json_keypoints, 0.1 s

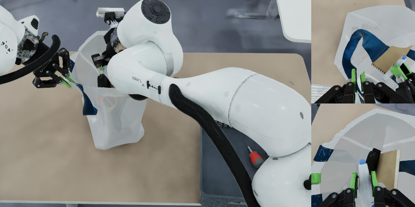R 597 126 232, 30 45 -84, 51 -82 -26, 24. L 535 230 228, 9 -43 -90, 66 -65 38, 7. Camera -97 -26 1045, 56 0 -83, 0 -100 0
{"right": {"points": [560.6, 71.8, 332.9, 586.0, 144.2, 238.1, 608.3, 108.4, 226.8]}, "left": {"points": [524.1, 282.1, 335.5, 544.3, 221.6, 232.9, 526.4, 239.3, 222.6]}}

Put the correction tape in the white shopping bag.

{"right": {"points": [559.6, 71.5, 336.9, 591.6, 134.1, 239.1, 602.0, 117.3, 233.9]}, "left": {"points": [523.9, 282.1, 335.3, 541.8, 223.9, 231.4, 528.6, 236.9, 223.8]}}
